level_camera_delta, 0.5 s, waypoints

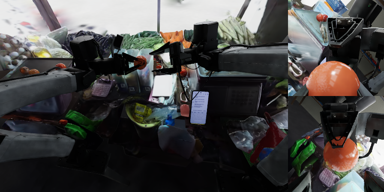R 17 279 390, -99 10 -4, -10 -70 71, 61. L -35 278 386, 98 10 17, 19 -71 -68, 40. Camera 651, -6 77 64, 100 7 0

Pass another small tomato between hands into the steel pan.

R464499495499498500501 L502504497499502500497
